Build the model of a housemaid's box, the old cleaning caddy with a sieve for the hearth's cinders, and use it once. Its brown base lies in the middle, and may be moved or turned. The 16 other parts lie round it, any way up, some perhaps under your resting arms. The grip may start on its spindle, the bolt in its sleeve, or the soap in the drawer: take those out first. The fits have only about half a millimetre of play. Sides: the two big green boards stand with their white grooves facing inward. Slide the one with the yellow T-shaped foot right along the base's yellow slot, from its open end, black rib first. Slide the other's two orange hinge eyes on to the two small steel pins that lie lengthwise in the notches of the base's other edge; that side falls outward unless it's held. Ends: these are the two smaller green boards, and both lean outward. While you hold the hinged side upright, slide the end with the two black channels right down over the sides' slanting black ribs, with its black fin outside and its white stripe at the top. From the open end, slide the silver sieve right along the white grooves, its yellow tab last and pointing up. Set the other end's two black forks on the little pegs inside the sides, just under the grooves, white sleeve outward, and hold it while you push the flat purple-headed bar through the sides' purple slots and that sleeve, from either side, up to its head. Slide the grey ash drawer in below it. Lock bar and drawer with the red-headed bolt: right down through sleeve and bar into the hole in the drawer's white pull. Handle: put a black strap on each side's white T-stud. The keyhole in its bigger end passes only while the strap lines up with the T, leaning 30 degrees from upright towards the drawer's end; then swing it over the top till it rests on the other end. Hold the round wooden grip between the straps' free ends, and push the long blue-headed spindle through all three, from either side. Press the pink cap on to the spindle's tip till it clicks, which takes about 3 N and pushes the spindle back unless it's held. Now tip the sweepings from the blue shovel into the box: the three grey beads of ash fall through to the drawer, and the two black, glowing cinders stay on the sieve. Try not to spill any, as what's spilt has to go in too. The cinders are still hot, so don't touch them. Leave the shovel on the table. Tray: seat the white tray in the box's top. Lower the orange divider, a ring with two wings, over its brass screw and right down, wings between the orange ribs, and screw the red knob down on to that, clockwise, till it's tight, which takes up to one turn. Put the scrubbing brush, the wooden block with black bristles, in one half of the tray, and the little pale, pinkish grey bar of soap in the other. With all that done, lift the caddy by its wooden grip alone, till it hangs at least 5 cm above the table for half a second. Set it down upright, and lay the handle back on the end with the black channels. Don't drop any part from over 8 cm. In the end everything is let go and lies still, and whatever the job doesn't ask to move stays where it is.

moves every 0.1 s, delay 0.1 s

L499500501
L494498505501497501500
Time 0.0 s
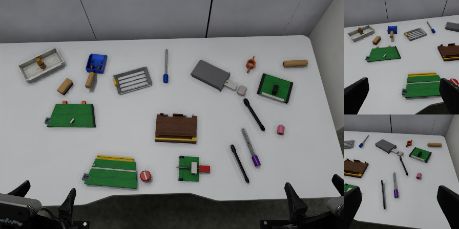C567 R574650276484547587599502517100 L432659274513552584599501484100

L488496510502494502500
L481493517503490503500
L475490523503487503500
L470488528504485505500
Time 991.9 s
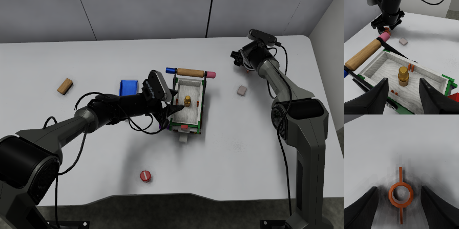C567 R570711390520587546591501458056 L505682340579551533538500408043

R500500500500500500460
R500500500500500500460
R500500500500500500471
R500500500500500500471
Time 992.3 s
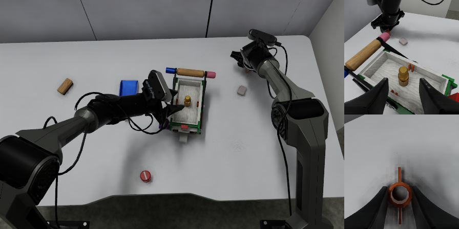C567 R570711390520587546591501458030 L505682340579551533538500408043

R500500500500500500471
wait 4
R500489500 L485497498500497500500
R500478500 L471493497500495500500
R500473499 L465492497500495500500
R499463499 L463492496500495500500
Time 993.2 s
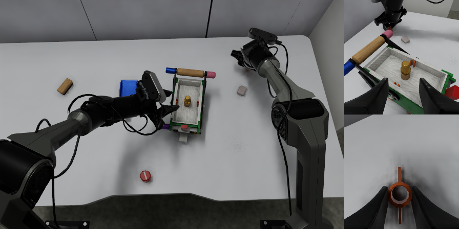C567 R570709391521586546591500458030 L500680339578551536542500409043

R498455499 L463493493500496501500
R498453498 L463495490500496501500
R494452494499497501490 L463495488500495501500
R490453490497494501490 L463496485500494500500
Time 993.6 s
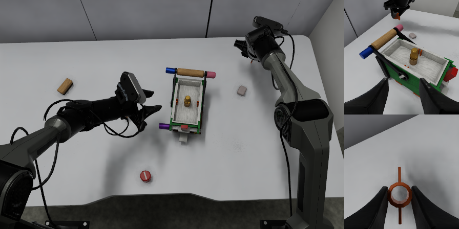C567 R571696392521586546591500458030 L487677337576552540547500412043

R487457488496492501490 L465496485500495500500
R481466486495488501490 L465498482500495501500
R476475484494484501490 L464499480500495501500
R475483485494484501490 L467500479500495501500
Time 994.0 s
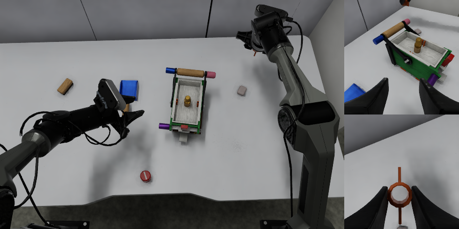C567 R568684389517588545594499466030 L475676332573552546553500415043

R473487485495483501490 L469502476500494501500
R473488484495482502490 L470503473500494501500
R474490485495483502490 L472504474499494501500
R474491483495483502490 L474506472499494501500
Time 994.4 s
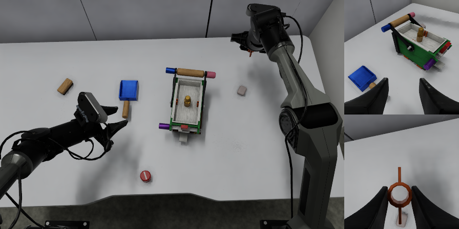C567 R562681386508590543599499484030 L464675324568552551560500420043

R473492482495482501490 L475507469499494501500
R475492483496483501490 L478508469499494500500
R472491481496480502490 L487506480499497500500
R469490478496478502490 L495504491
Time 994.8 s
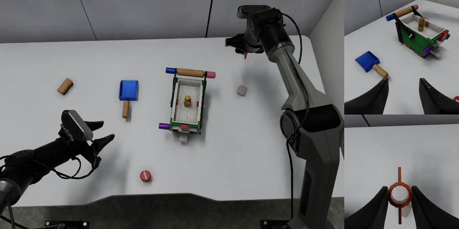C567 R555679382500591541600499502030 L456677314564553556566500424043

R466489475496475503490 L499502497
R464488474496474503490
R465487474497474503490
R466487473498474503490
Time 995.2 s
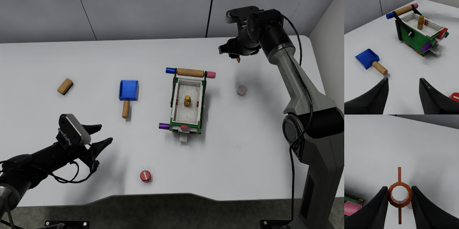C567 R547676377488592536596502527030 L455677313564553556566500425043

R466487473498474504490
R466486472499474504490
R467485471500474505490
R467485471500474505490
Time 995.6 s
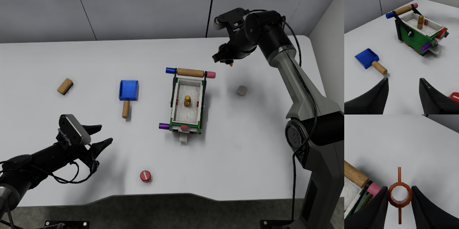C567 R538672370476592531586505551030 L455677313564553556566500425043

R467484471501474505490
R468484470502474505490
R468483469502474505490
R469482469503474506490
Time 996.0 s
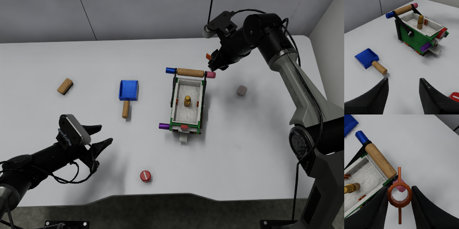C567 R528667362463590524566507575030 L455677313564553556566500425043

R469482468503474506490
R470482468504474507490
R471482467504474507490
R472481467505475507490
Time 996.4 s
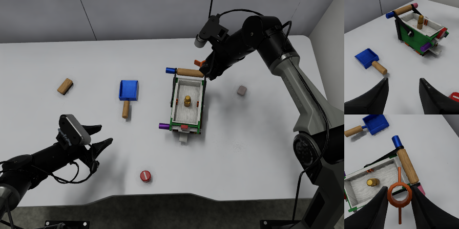C567 R521663355454587519547506588030 L455677313564553556566500425043

R472485467506475508490
R472489467506475508490
R476508474505480507490
R481523482504486506490
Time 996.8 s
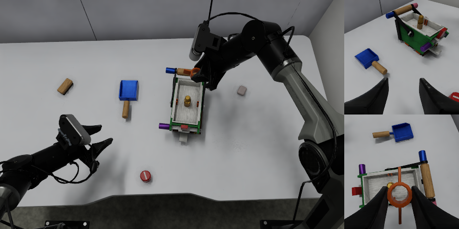C567 R514660346443582510519502598030 L455677312564553556566500425043

R485531489503491505490
R489521493502494504490
R491517495501497503490
R494518495
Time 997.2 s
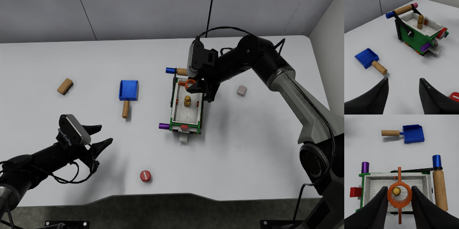C567 R512668344441580508512499599030 L455677312564553556566500425043

R495521495
R495519495
R496516496
R496512497
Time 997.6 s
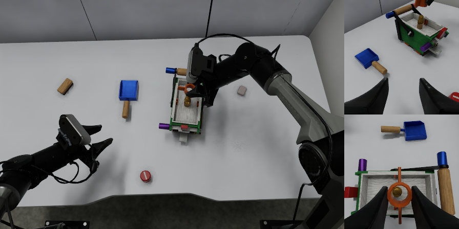C567 R512674343441580508512499599030 L455677312564553556566499425043

R496511497
R496511497
R497511496
R497511497
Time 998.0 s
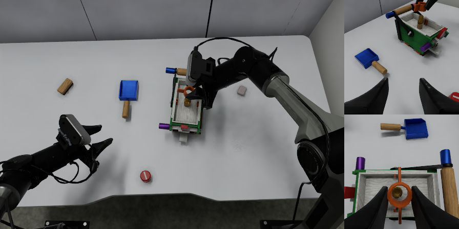C567 R511677343440580508511498599030 L455678312564553556566499425043

R497508497
R497505497
R497503496
R496502496
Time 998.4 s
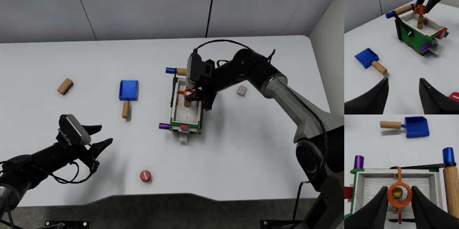C567 R511679343440580508511498599030 L455678312564553556566499425043

R496502496
R497502496
R497502496
R497502496
R497501496
R497501497
R497501497
R498501497
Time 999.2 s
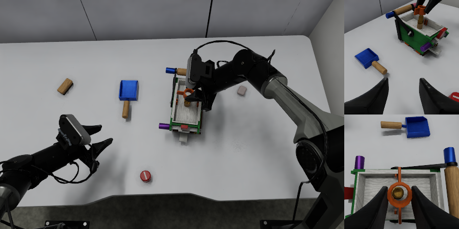C567 R511679343440580508511499599030 L455678312564553556566499425043

R498501497
R498501498
R498501498
R498501498
R498501498
R498501498
R498501498
R498501498
R499501498
hold
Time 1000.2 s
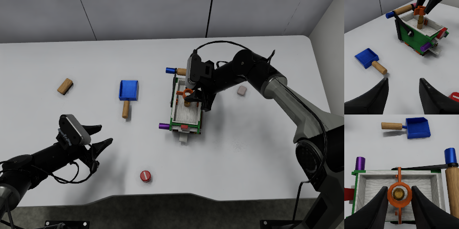C567 R511679343439579507511500599030 L455678312564553556566499425043

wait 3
R499500499499500496490
R499501499498500492490
R499501499497501488490
R499501498497501487490
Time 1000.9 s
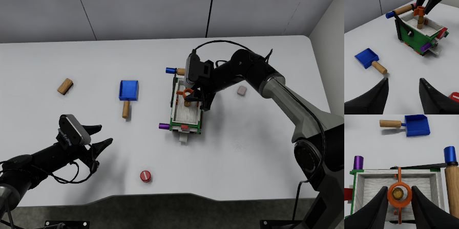C567 R511679343443582508512499599030 L455678312564553556566499425043

R500501497498500490490
R501501498499500494490
hold
hold
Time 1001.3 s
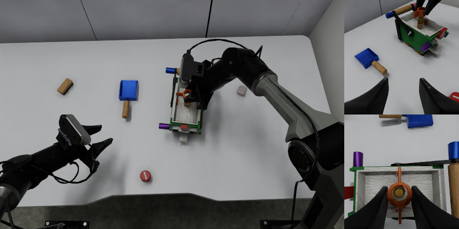C567 R511680343450587506513501599030 L455678312564553556566499425043

R499498499
R499498499
hold
hold
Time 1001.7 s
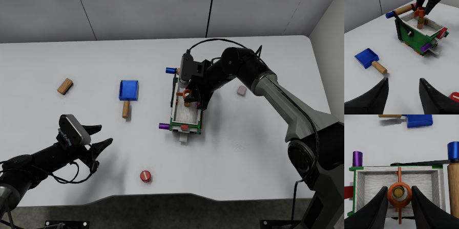C567 R511680343451587506513500599030 L455678312564553556566499425043

hold
hold
hold
hold
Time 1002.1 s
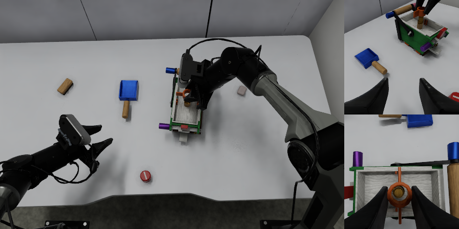C567 R511680343451587506513500599030 L455678312564553556566499425043

hold
R500502500
R500503500
R500504499
R500504499
R500505498
R500506498
R500506498
R500506499
R500506500
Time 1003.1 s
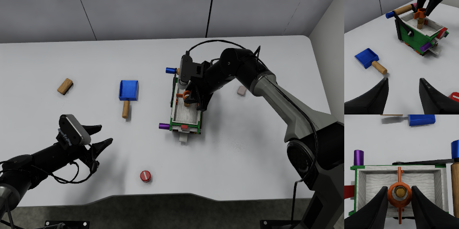C567 R511681342452588505512501599030 L455678312564553556566499425043

R500506500
R500505501
R499503501
R499502501
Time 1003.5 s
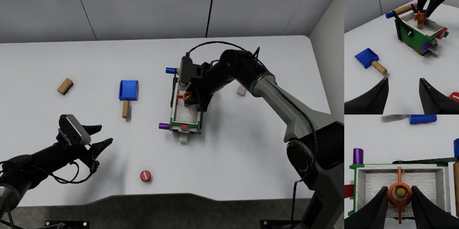C567 R511682342452588505512501599030 L455678312564553556566499425043

R499502501
hold
hold
R499502501
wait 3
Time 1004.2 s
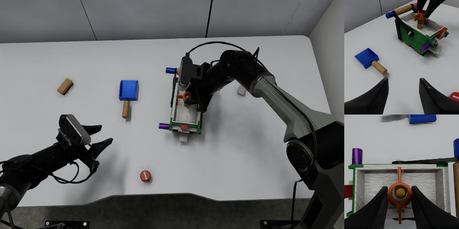C567 R511682342452588505512501599030 L455678312564553556566499425043

hold
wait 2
R501503501499500500490
R501506502
R502507502499501500490
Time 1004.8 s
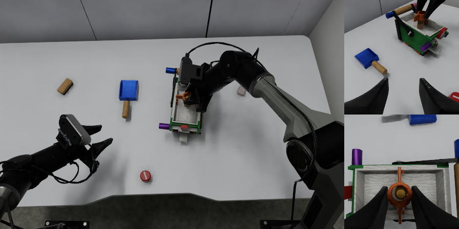C567 R510684342452587505512501599030 L455678312564553556566499425043

R502507502
R502506502
R501507502
R502508501
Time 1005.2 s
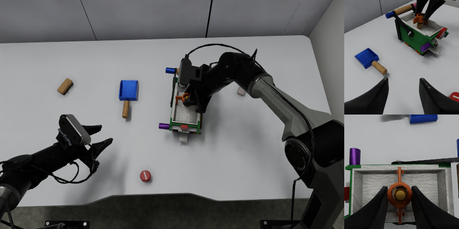C567 R510685342451587505512501599030 L455678312564553556566499425043

R502507500
R502506500
R501502501
hold
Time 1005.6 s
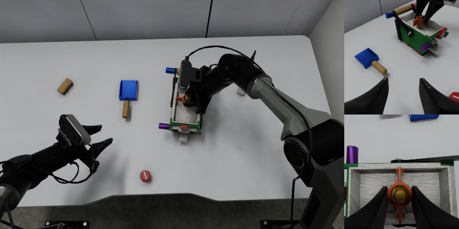C567 R511687342452587505513502599030 L455678312564553556566499425043

R502500501
R502500501
R502500501
R502500501
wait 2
R501505501
R500509500500500501490
R499510500
R500509500
R500508500
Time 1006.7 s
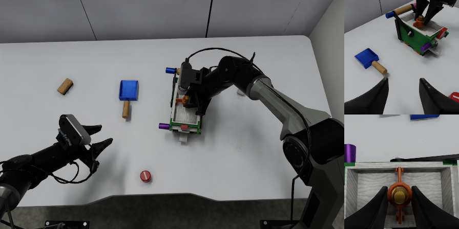C567 R511689342451587505512502599030 L455678312564553556566499425043

R500507500
R500508500
R500508500
R500508500
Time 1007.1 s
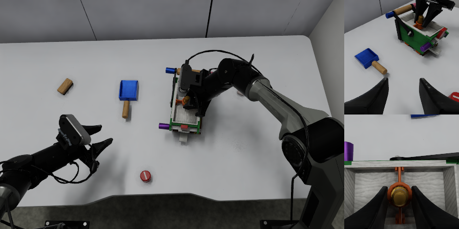C567 R510692342451587505512501599030 L455678312564553556566499425043

R500506500
R500504500
R500504500
R500503500
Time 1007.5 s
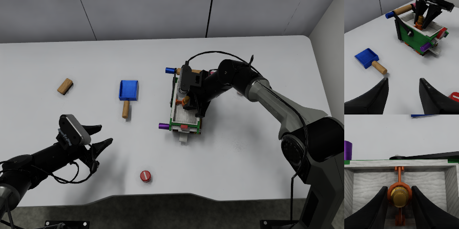C567 R510692342450587505512501599030 L455678312564553556566499425043

R501503500
R501504500
R501504500
R501503500
R501504500
R500504500
R500504500
R501504500
R501504500
R501503500499500500520
R501503500499500500520
R501504500499500500517
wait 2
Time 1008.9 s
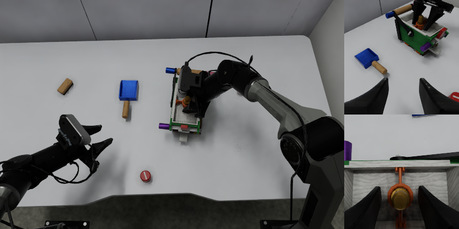C567 R510693342450587504512502599048 L455678312564553556566499425043

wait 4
R505492499
R509484499
R512477498
R514472497
R510478498
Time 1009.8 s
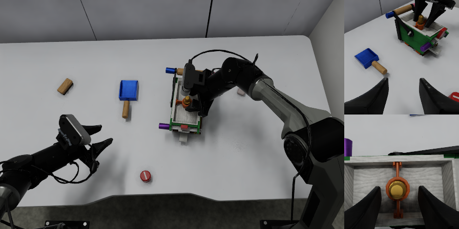C567 R513690342450586504513502599048 L455678312564553556566499425043

R506485499
R502490500
R501492500
R501492500
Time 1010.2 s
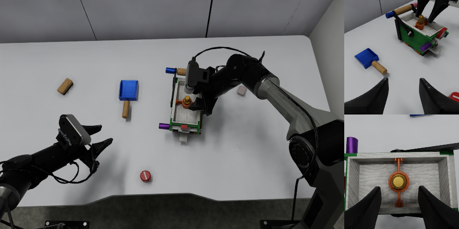C567 R514687342450586504513503599048 L455678312564553556566499425043

R501492500
R501492500
R501492500
R501492500
R501493501
R500496501
hold
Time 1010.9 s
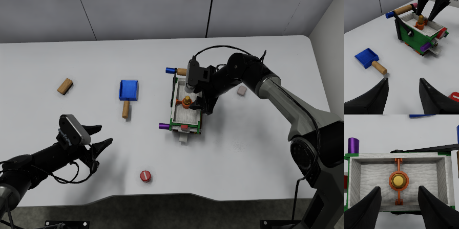C567 R515686342450587505512502599048 L455678312564553556566499425043

hold
hold
R499484500500500500509 L490498506500497500500
R498469500500500500509 L480497511500493500500
R497460499500499500505 L474496514500492500500
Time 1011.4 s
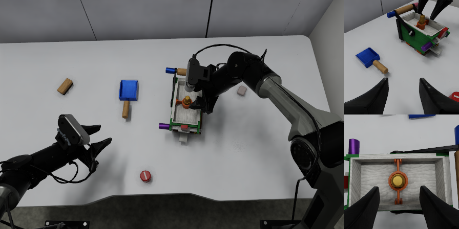C567 R515683343450587505513502599054 L454678313563553557567499426043

R492460492 L469493517501491500500
R486464483 L466492517501491500500
R484472480 L470492514501492500500
R477487476499497499500 L471493512501492500500
